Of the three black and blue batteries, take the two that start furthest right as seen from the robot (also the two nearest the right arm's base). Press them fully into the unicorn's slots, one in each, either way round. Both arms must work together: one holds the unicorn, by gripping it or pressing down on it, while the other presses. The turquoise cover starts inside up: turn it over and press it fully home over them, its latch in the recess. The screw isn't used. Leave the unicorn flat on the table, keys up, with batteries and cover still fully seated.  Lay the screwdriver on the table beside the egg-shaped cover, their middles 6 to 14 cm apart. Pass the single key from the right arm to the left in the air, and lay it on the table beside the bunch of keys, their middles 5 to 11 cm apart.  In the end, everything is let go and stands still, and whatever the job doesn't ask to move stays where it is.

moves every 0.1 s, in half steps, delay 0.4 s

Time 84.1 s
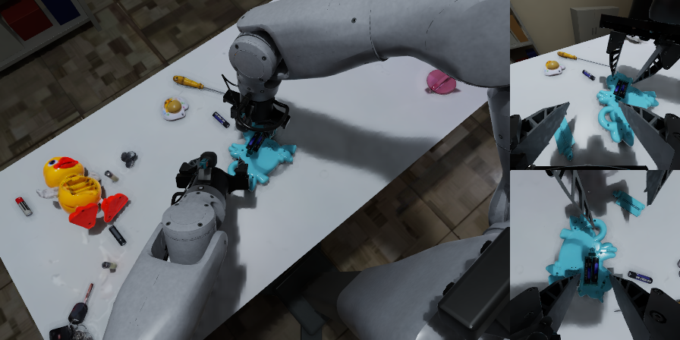C572 R500672327493599485411500546045e563566310 L481671311505567574600493500081e458595194

L482518458478468500500e501488518
L489518457478476500500e502488516
L496514462481482499500e501490513
L497510469485486500500e502492512
L499506482491492501500e501496509
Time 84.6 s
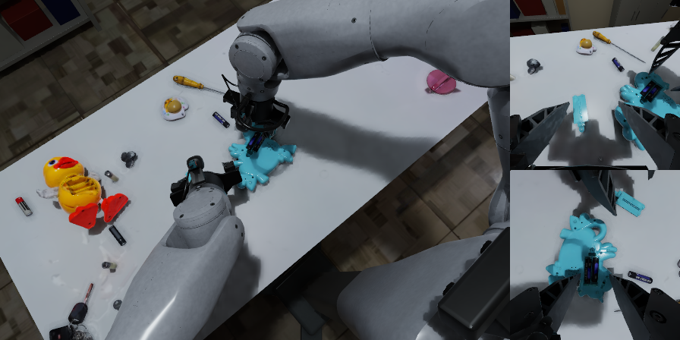C572 R500672327493599485411500546045e563566310 L473676303482580557592494538081e458592199

L500500494e500498504
L500500500
hold
hold
hold
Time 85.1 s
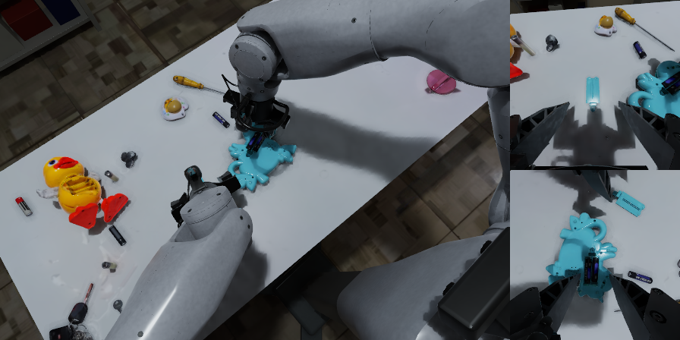C572 R500672327493599485411500546045e563566310 L471678295475587543586500551081e459590202

L500512500500500500460
L497522497500500500460
L498528495498500499460
L499528497498498499479
L501524498500500500492
L501520496
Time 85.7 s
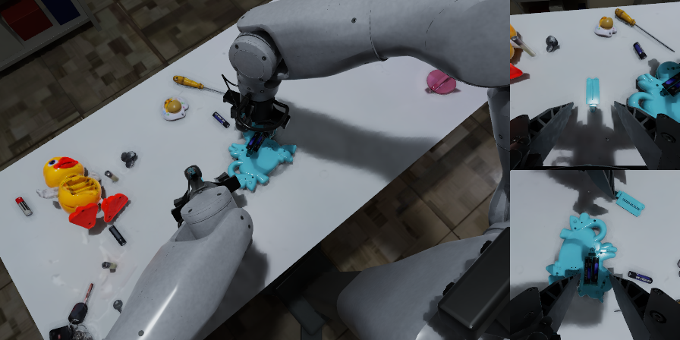C572 R500672327493599485411500546045e563566310 L471679295475586544586500551058e459590202

L501516496
L501514498
L501510498498500499478
L501506498498500499478
L501504498500500500490
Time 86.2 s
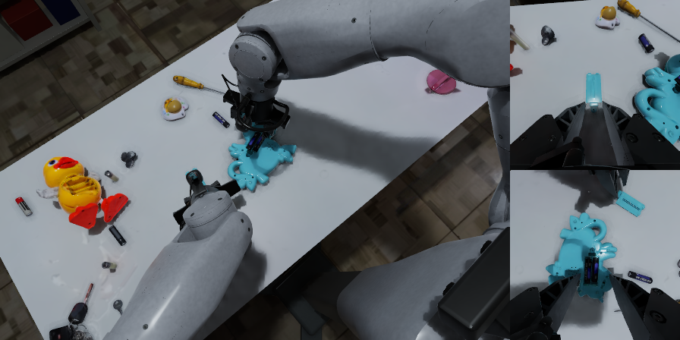C572 R500672327493599485411500546045e563566310 L471684295474586543586500551028e458592203

L501502498500500500494
L503504499498500499494
L503502499498500499494
L501490498
L501478498
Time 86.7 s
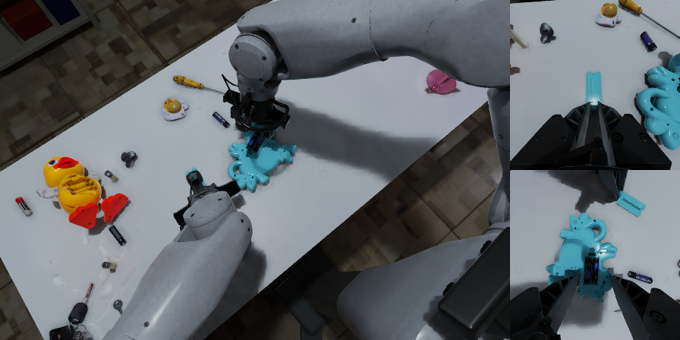C572 R500672327493599485411500546045e563566310 L471685295474586543586500551013e458592204

L499468502
L498464506
L496464505
L496464505
L496462505
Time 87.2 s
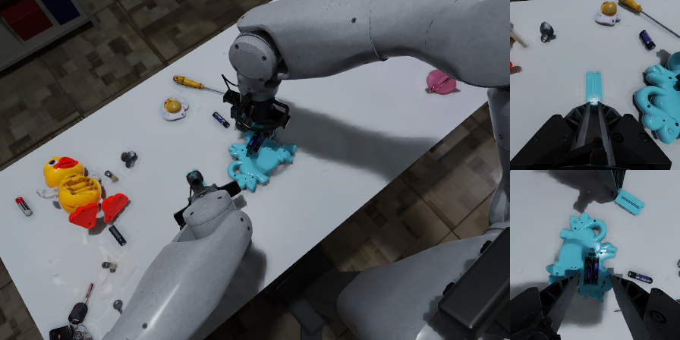C572 R500672327493599485411500546045e563566310 L471684294475587542586500551013e458591203

L498462506
L498464506
L497464503
L497476503
L496486505
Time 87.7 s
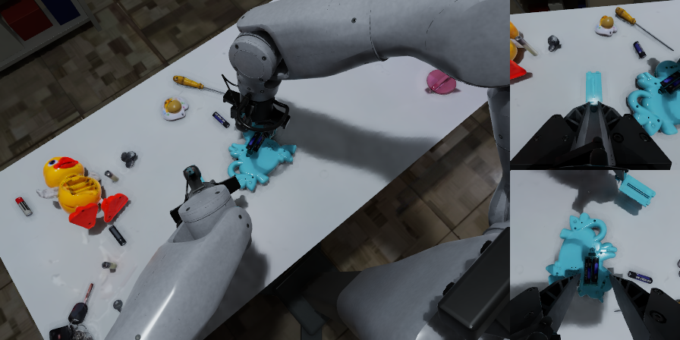C572 R500672327493599485411500546045e563566310 L471676294475587542586500551013e459589201

L499494504
L499494504
L497494503
L497494503
L499496502
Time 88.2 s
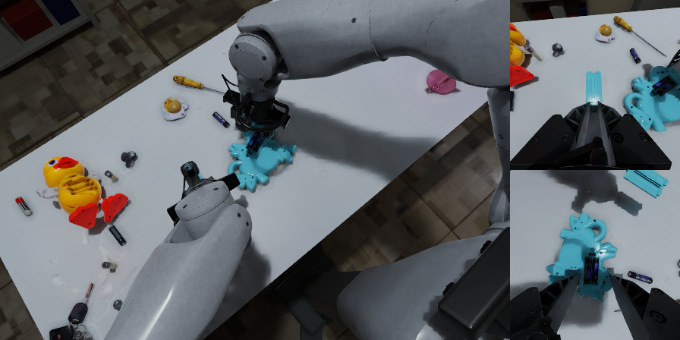C572 R500672327493599485411500546045e563566310 L471672294475587542586500551013e460587199

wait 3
L501502498501500498490e500504494
L507510492503498488490e499512482
L519520484503498475490e497522464
L528528473505496465490e497532447
L538528466509494456490e502542432
L547526463510492448490e509550419
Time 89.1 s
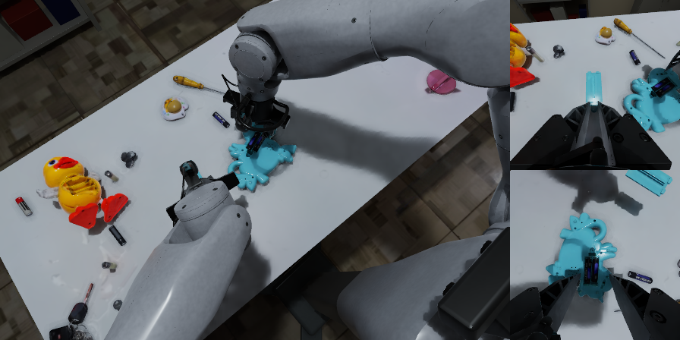C572 R500672327493599485411500546045e563566310 L471671295476587543586498551013e460588197

L552516461515490441490e517556410
L554498461522488435490e529560400
L552482463528482431490e545560393
L543462463530478430490e560558393
L533444461535476430490e574554396
